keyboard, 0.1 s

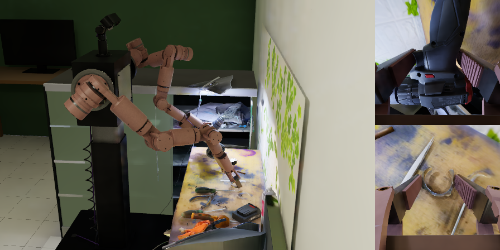R 221 907 1713, 44 87 23, 44 1 -90, 53. L 129 801 2002, 76 61 21, -65 74 18, 63. Camera 931, 0 34 94, 100 0 0

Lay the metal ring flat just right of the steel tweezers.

R> f3 x15 L> x22
